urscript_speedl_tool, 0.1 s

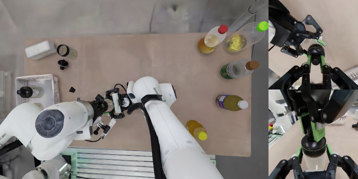R -258 777 -70, -95 23 -21, -21 -1 98, 62. L -256 713 -70, 0 100 1, -59 1 -81, 22. Camera 852, -14 99 1, 99 14 0

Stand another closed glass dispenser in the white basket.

speedl(in_tool([-0.018, -0.001, -0.003, 0.00, -0.05, -0.02]), a=5) # right
rq_move(0) # right
speedl(in_tool([0.009, -0.013, -0.008, 0.05, 0.02, 0.00]), a=5) # left
rq_move(255) # left
